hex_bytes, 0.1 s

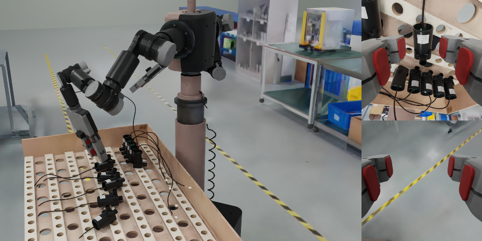R -283 703 2541, -70 65 29, 38 -1 93, 106. L -377 807 1722, 26 94 22, -66 1 75, 67. Base. Camera 896, 0 34 94, 100 0 0

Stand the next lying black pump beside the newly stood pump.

8008008008008008000008068038048018087F65A9800800800
